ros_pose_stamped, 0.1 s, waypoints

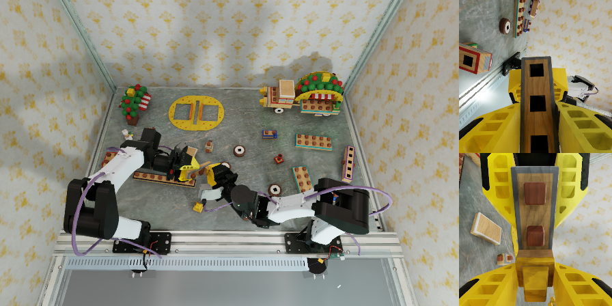R 203 57 180, 78 62 -10, 29 -21 93, 31. L 199 111 194, -13 -98 -18, 30 -21 93, 31. Camera -165 3 954, 49 -1 -87, 0 -100 1
right_pose: {position: {x: 0.2031, y: 0.0573, z: 0.1803}, orientation: {x: 0.434, y: 0.603, z: 0.646, w: 0.179}}
right_gripper: {position: 0.0308}
left_pose: {position: {x: 0.1993, y: 0.1105, z: 0.1938}, orientation: {x: 0.765, y: 0.076, z: -0.145, w: 0.623}}
left_gripper: {position: 0.0310}

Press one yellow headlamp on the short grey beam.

right_pose: {position: {x: 0.2127, y: 0.0548, z: 0.1789}, orientation: {x: 0.436, y: 0.597, z: 0.647, w: 0.188}}
right_gripper: {position: 0.0000}
left_pose: {position: {x: 0.1800, y: 0.1031, z: 0.2039}, orientation: {x: 0.740, y: 0.086, z: -0.194, w: 0.638}}
left_gripper: {position: 0.0000}
